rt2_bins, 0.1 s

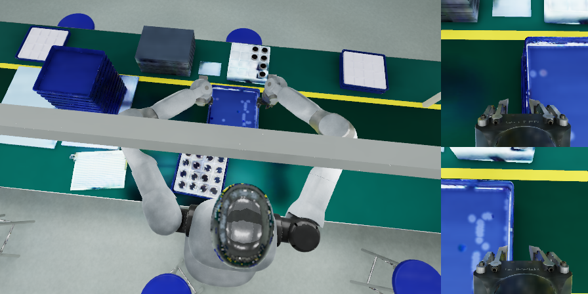R 649 -132 173, 21 2 -98, 2 -100 -1, 39. L 643 186 166, 33 1 -94, 2 -100 0, 40. Camera -23 53 1329, 34 2 -94, 10 -99 1

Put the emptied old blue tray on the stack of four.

0 127 120 130 128 128 128 154 128 135 130 128 128 128 155
